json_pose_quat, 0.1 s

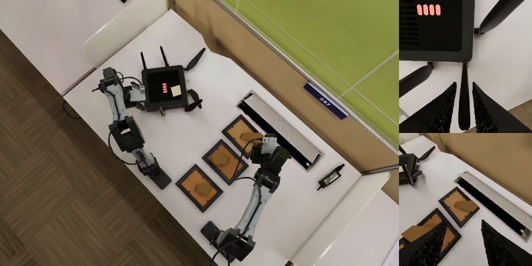R 409 -58 211, 50 50 -70, 68 -73 -3, 61. L 160 517 116, 23 -11 -97, -60 -80 -5, 31. Camera 38 -50 1384, 18 18 -97, 71 -70 0
{"right": {"position": [0.409, -0.058, 0.211], "rotation": [0.155, -0.860, -0.333, -0.353], "gripper": 0.061}, "left": {"position": [0.160, 0.517, 0.116], "rotation": [0.017, 0.939, -0.318, 0.127], "gripper": 0.031}}

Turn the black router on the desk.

{"right": {"gripper": 0.060}, "left": {"position": [0.161, 0.517, 0.108], "rotation": [0.019, 0.942, -0.314, 0.116], "gripper": 0.030}}
